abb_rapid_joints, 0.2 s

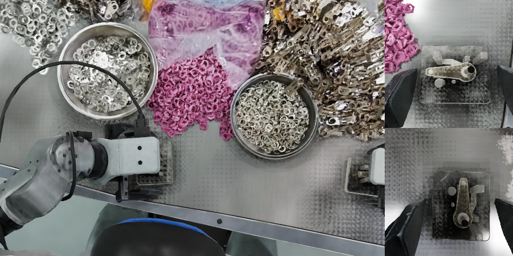R joints -10 -68 17 25 16 -25 81, 191 -270 21, 0 54 -84, 100 -2 -2, 65. L joints -8 52 -25 -47 -7 54 -51, 170 56 18, 11 -64 -76, -98 -17 1, 75. Camera 90 -15 954, 15 2 -99, 13 -99 0
T_ROB_R: MoveAbsJ [-9.7,-68.0,16.6,25.0,15.8,-25.0,80.5], vmax, fine, tool0;
T_ROB_R: g_MoveTo 64.7;
T_ROB_L: MoveAbsJ [-8.2,51.8,-25.2,-46.7,-7.1,54.1,-51.4], vmax, fine, tool0;
T_ROB_L: g_MoveTo 74.9;

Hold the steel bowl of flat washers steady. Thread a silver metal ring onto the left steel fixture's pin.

T_ROB_R: MoveAbsJ [-9.3,-68.4,16.1,24.2,16.2,-24.9,80.3], vmax, fine, tool0;
T_ROB_R: g_MoveTo 66.0;
T_ROB_L: MoveAbsJ [-8.5,51.9,-24.6,-47.7,-7.4,55.2,-51.6], vmax, fine, tool0;
T_ROB_L: g_MoveTo 76.3;
